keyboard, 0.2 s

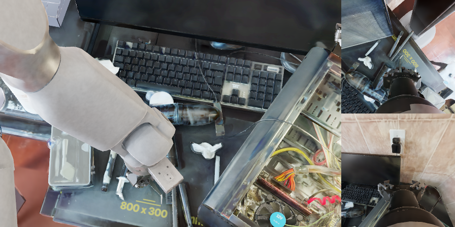R 375 685 490, 4 61 79, 100 -1 -5, 102. L -48 962 253, 0 100 0, -77 0 -64, 12. Camera 975, 0 91 40, 100 0 0

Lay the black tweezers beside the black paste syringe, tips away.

L> w1 x12
